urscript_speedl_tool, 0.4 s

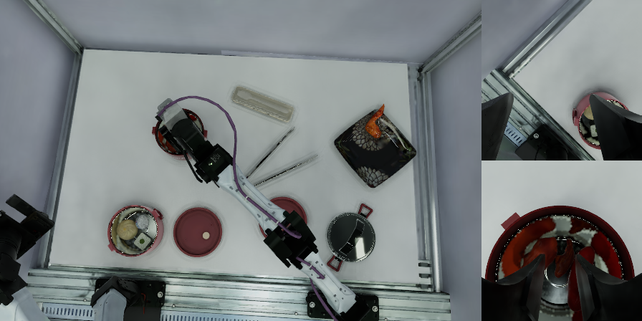R -190 918 289, -59 51 63, 73 0 69, 37. L -490 753 2, -43 77 47, 73 0 68, 90. Camera 1009, 0 98 21, 100 0 0

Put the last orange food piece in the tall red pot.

speedl(in_tool([0.039, 0.050, -0.086, -0.10, -0.09, 0.31]), a=5) # right
rq_move(150) # right
speedl(in_tool([0.000, 0.000, 0.000, 0.00, 0.00, 0.00]), a=5) # left
rq_move(0) # left
